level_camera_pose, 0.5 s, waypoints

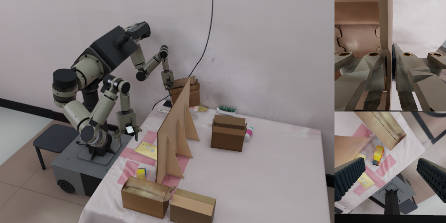R -191 943 1106, -2 100 -1, -90 -2 -44, 76. L 25 1118 1863, 16 99 -5, -98 15 -16, 3. Camera 1325, 0 56 83, 100 0 0
R452736527498600499410498456076 L506780716516599495402515484003

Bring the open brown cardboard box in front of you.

L467787702494600495401494491000
